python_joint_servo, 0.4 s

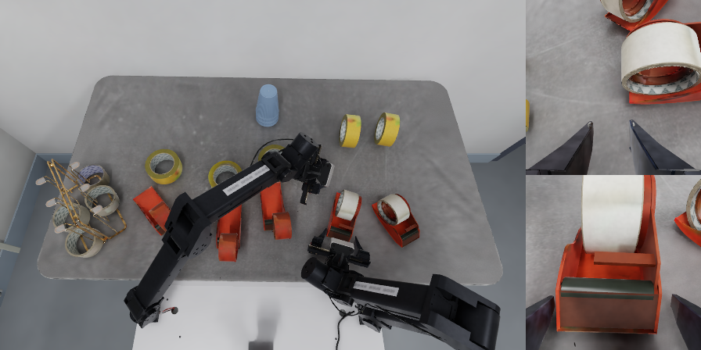R joints 61 72 7 -3 62 63, 209 -241 27, 85 -28 -45, -29 -96 5, 86. L joints -48 135 118 -32 24 59, 357 -195 112, 8 -73 -68, -88 26 -39, 26. Camera 0 1 907, 42 -1 -91, 1 -100 1
right.servo_j([1.062, 1.263, 0.130, -0.045, 1.086, 1.103])
right.gripper.move(0.086)
left.servo_j([-0.839, 2.349, 2.065, -0.554, 0.424, 1.033])
left.gripper.move(0.026)

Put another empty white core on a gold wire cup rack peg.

right.servo_j([1.124, 1.414, 0.097, 0.126, 1.215, 1.171])
right.gripper.move(0.088)
left.servo_j([-0.867, 2.361, 2.049, -0.516, 0.405, 1.013])
left.gripper.move(0.027)
